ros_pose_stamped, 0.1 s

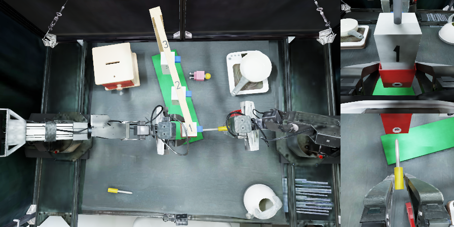R 34 -148 143, -6 69 -72, 100 6 -2, 14. L 27 -19 154, 3 -89 -45, -100 -4 0, 49. Camera 3 2 851, 11 5 -99, 1 -100 -5
right_pose: {position: {x: 0.0341, y: -0.1483, z: 0.1431}, orientation: {x: -0.638, y: -0.675, z: -0.249, w: 0.277}}
right_gripper: {position: 0.0143}
left_pose: {position: {x: 0.0270, y: -0.0191, z: 0.1544}, orientation: {x: 0.613, y: -0.593, z: 0.376, w: 0.362}}
left_gripper: {position: 0.0491}

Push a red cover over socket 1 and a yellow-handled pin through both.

right_gripper: {position: 0.0000}
left_pose: {position: {x: 0.0271, y: -0.0192, z: 0.1653}, orientation: {x: 0.610, y: -0.590, z: 0.381, w: 0.366}}
left_gripper: {position: 0.0376}
